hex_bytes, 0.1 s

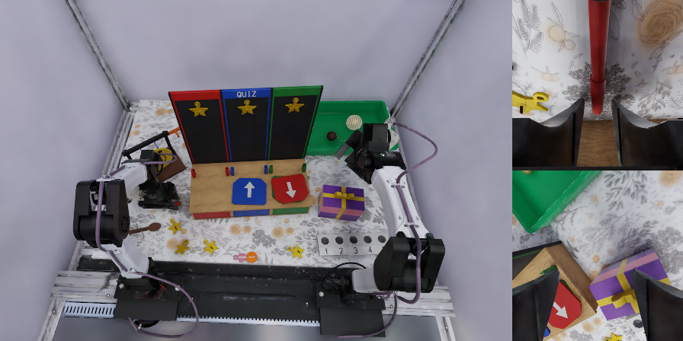R 307 810 504, 15 78 60, 77 29 -56, 85. L -288 986 445, 6 100 0, -2 0 100, 33. Camera 999, 0 86 51, 100 -1 0

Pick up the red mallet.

8008008008008008000008018018058008008009BF
